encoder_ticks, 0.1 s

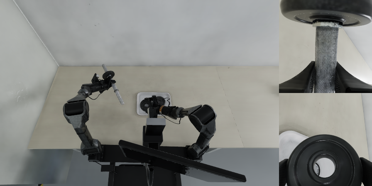R joints 35 103 -34 -30 -34 -43, 300 -21 94, 50 66 -56, 70 9 71, 93. L joints 8 107 -60 -85 42 43, 451 225 153, 61 -57 -55, 22 -55 81, 24. Camera -160 38 1046, 51 0 -86, 0 -100 1
2442,3216,1665,1702,1663,1554,93,2142,3261,1368,1086,2526,2537,24

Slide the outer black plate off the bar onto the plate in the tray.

2380,3189,1669,1659,1640,1691,76,2142,3261,1368,1086,2526,2536,0
